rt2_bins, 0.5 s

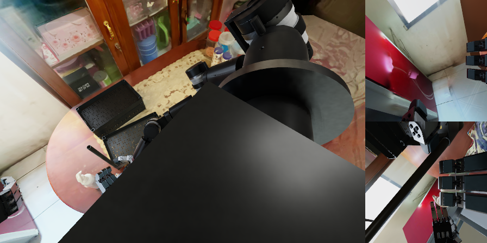R 401 3 97, 100 9 -1, 9 -100 -1, 28, tips -111 -68 129, -101 -102 129, -76 -119 127, -53 -137 120. L 606 419 183, 78 54 -33, 52 -84 -14, 114, tips -111 42 144, -162 175 129, -136 197 129, -109 215 122. Base. Head -52 62. Camera 19 -49 910, 29 -37 -88, -79 -62 0

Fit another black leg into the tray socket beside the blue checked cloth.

0 113 127 135 128 129 128 174 128 130 130 124 123 130 124 123 130 124 123 130 128 128 128 128 128 128 0 128 128 128 128 128 128 128 128 128 128 128 128 128 128 128 128 128
